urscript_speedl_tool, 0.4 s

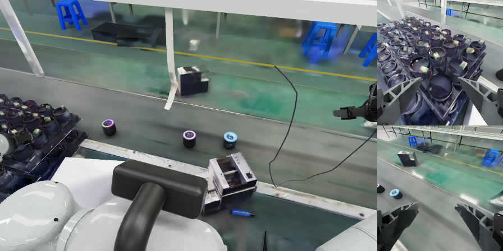R 537 489 593, -17 64 75, 97 0 23, 78. L -630 604 557, -35 64 68, 89 0 46, 77. Camera 774, 0 68 73, 100 0 0

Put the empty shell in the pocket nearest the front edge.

speedl(in_tool([0.000, 0.000, 0.000, 0.00, 0.00, 0.00]), a=5) # right
rq_move(0) # right
speedl(in_tool([0.004, 0.008, -0.004, -0.01, 0.00, 0.02]), a=5) # left
rq_move(0) # left
